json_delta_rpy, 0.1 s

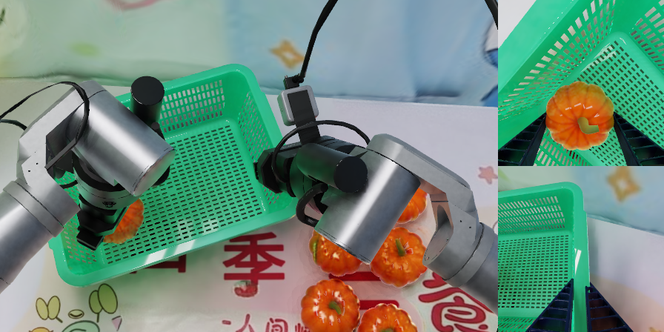R 487 8 100, 57 31 -76, 32 -94 -14, 16. L 414 253 54, 5 24 -97, 90 -43 -6, 84. Camera 137 55 876, 39 0 -92, -1 -100 0

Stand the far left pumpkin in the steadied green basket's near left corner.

{"right": {"position": {"x": -0.1, "y": 0.5, "z": 1.2}, "rotation": {"roll": 0.5, "pitch": 0.0, "yaw": -0.1}, "grip": 0.00}, "left": {"position": {"x": -0.7, "y": 0.3, "z": -1.1}, "grip": 0.42}}
